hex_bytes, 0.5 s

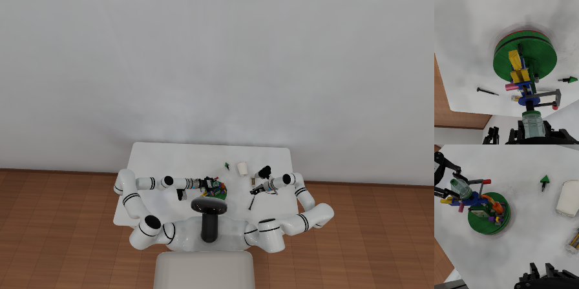R 233 1322 447, -44 89 11, 69 26 67, 19. L 5 1286 475, 77 61 21, -26 0 97, 34. Camera 1473, 1 86 50, 100 -1 0

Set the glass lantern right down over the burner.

800800800800800800ADB881806858800800800A57
